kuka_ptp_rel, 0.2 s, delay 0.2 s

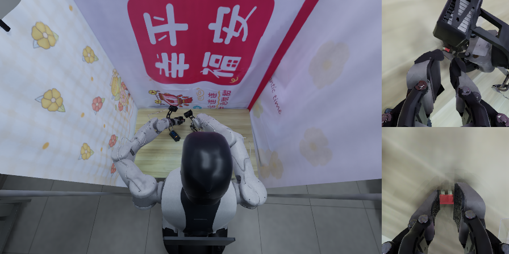R joints 0 -98 -52 -41 42 5 33, 542 20 15, 27 23 -94, 56 -82 -4, 17. L joints 29 -49 -15 -77 -9 -6 -28, 538 102 124, 43 -68 -59, -41 -73 55, 8. Camera -7 28 1303, 38 1 -92, 1 -100 -1

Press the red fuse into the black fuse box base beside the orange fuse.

R: PTP_REL {A1 0.35, A2 4.78, A3 5.50, A4 -2.96, A5 7.46, A6 4.26, A7 -1.46}
R: GRIP(9.4)
L: PTP_REL {A1 0.05, A2 -0.16, A3 -0.13, A4 -1.24, A5 -0.15, A6 2.54, A7 0.79}
L: GRIP(6.6)
